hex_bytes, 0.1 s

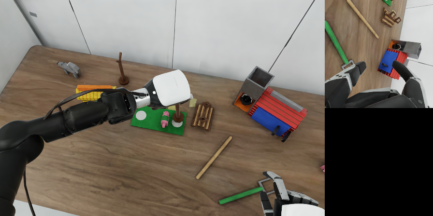R 248 592 107, -3 65 76, 0 -76 65, 46, tips -10 121 180, -8 189 174, -12 129 110, -34 125 105, -51 127 109. L 45 635 367, 11 97 20, 99 -12 7, 12, tips 50 140 168, 46 173 161, 41 132 105, 62 129 97, 78 128 96. Camera 764, 0 88 48, 100 0 0

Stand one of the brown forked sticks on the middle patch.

8008008008008008008178008008008008008008008008008008008008008008007E080A80B824816836FFF800800800800800800800800800800800800800800800
